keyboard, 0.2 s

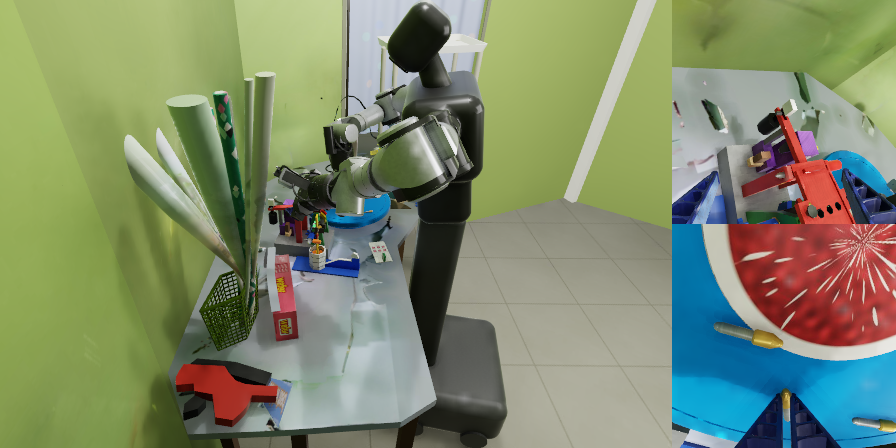R 49 811 1280, 9 97 -21, 92 0 38, 7. L -123 588 996, -60 44 66, 36 -59 72, 82. Camera 886, 0 57 82, 100 0 0

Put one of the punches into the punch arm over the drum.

R> d1 r7 w1 x7
